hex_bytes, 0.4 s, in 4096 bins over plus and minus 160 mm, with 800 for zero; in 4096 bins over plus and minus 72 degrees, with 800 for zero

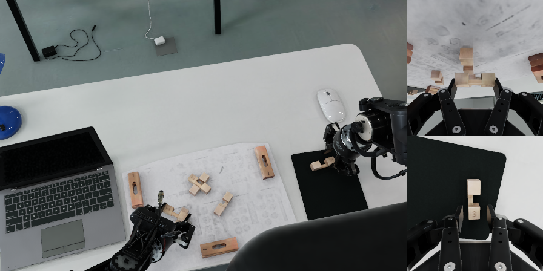R 337 915 387, -4 99 11, -29 -12 95, 38. L -68 916 242, 30 70 64, -90 0 43, 65. Camera 964, 0 90 44, 100 0 0

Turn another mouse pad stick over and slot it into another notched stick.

8078027FF80080080093380C8048208B28DA7746E9
